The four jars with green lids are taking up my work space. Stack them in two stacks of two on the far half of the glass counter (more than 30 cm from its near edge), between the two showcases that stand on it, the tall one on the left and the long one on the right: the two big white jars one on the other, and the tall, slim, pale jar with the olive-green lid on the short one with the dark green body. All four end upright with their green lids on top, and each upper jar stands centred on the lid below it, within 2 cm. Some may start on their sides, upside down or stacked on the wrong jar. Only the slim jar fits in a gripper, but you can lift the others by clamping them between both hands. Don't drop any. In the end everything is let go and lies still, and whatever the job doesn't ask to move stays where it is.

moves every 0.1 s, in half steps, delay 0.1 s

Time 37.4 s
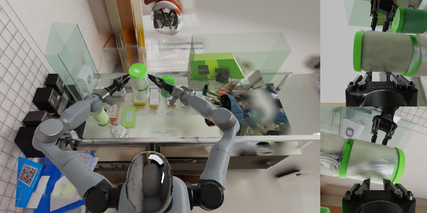C557 R477746471415485551500404473031e582713364 L449745470563509577500599489030e376691337

R473504482 L529500484498506498500
R471504482 L527500486498506498500
R473504484 L527500486498508498500
R473504484 L529500486498508498500
R471504482 L527500488498506498500
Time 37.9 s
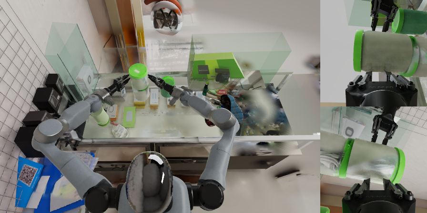C557 R477746471415484551500404471031e582713364 L449745469563509577500599488030e376690336

R471504482 L527500488498506498500
R471504482 L527500488500506498500
R490502493 L512500493500506498500
R506500502 L494500498498506498500
R524498496496500496500 L478496495494498494500
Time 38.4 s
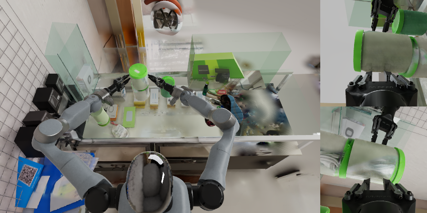C557 R478746471414485549501404472031e583712364 L449745469564509576501599487030e375691336

R540496491493506492500 L462492494491488491500
R547490485489510489500 L467488484487480485500
R539488479487512487500 L476490477483478481500
R528484474487510487500 L488490471483478479500
R526486472487510487500 L490490473483476479500
